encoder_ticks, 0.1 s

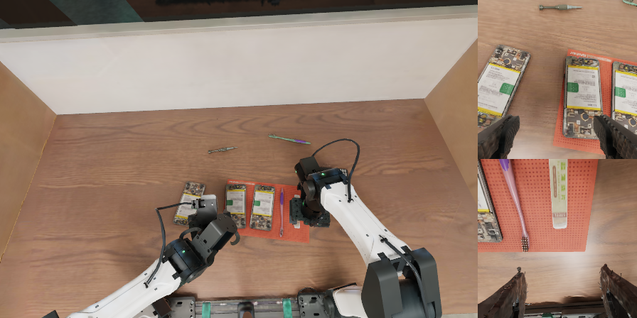R joints 13 90 62 -68 -5 20, 230 -185 98, -11 4 -99, -14 -99 -3, 59. L joints -51 67 36 -23 -31 -42, 252 88 130, 73 -6 -69, 1 -100 9, 60. Camera 35 3 873, 48 0 -88, -3 -100 -2
2194,3070,2749,1278,1994,2276,59,1471,2810,2462,1788,1697,1571,60

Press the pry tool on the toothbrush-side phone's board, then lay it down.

2190,3033,2768,1243,1997,2272,60,1471,2810,2462,1788,1697,1571,60
